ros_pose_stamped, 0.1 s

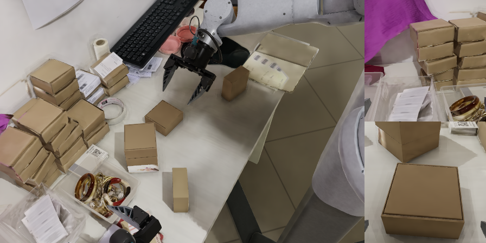R 445 -95 57, 9 83 -55, 100 -9 3, 82. L 348 348 187, 94 -17 -30, -17 -98 0, 83. Camera 107 471 762, 31 -54 -78, -87 -50 0
right_pose: {position: {x: 0.4453, y: -0.0947, z: 0.0569}, orientation: {x: -0.647, y: -0.597, z: -0.359, w: 0.311}}
right_gripper: {position: 0.0820}
left_pose: {position: {x: 0.3480, y: 0.3479, z: 0.1874}, orientation: {x: 0.803, y: -0.069, z: 0.590, w: 0.052}}
left_gripper: {position: 0.0826}

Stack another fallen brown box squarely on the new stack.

right_pose: {position: {x: 0.4442, y: -0.0968, z: 0.0514}, orientation: {x: -0.651, y: -0.580, z: -0.370, w: 0.321}}
right_gripper: {position: 0.0826}
